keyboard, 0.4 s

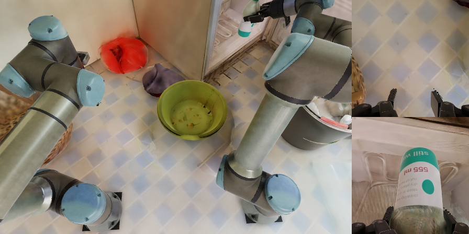R 334 619 903, -64 58 51, -63 0 -78, 67. L -310 644 441, 0 100 1, 99 0 -11, 49. Camera 918, 0 86 50, 100 0 0

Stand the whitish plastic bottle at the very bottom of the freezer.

R> d7 f17 w14 x39 L> x1
